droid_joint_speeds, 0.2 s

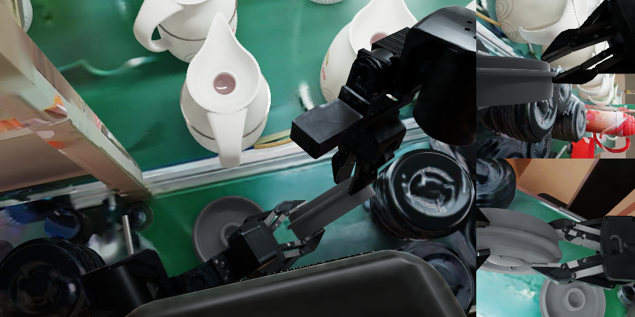R joints -51 -59 77 -124 -4 37 86, 260 -182 228, -48 16 -86, 82 44 -37, 20. L joints -12 39 -76 -116 20 11 4, 217 -112 174, 31 -89 -34, -94 -33 -1, 42. Camera 149 9 938, 24 -5 -97, -20 -98 0

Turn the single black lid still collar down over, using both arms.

[0.00, 0.00, 0.00, 0.00, 0.00, 0.00, 0.00, 1.00, 0.00, 0.00, 0.00, 0.00, 0.00, 0.02, 0.01, 1.00]
